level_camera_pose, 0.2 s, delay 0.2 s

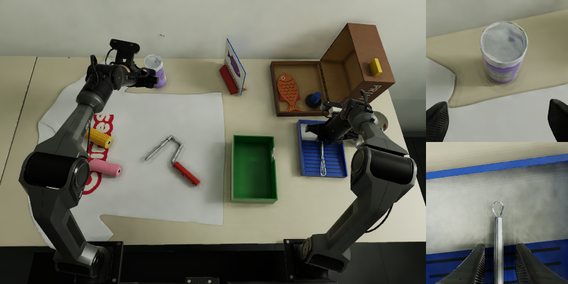R 407 854 374, 0 100 4, 98 0 -18, 28. L -213 705 526, 11 78 61, 98 2 -19, 88. Camera 874, 3 92 39, 100 -3 0
R602714343500600504598500482028 L447676381511578561598502481088

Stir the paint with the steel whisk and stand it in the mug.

R602714343501600504598500482028 L441675364511581558598500481088
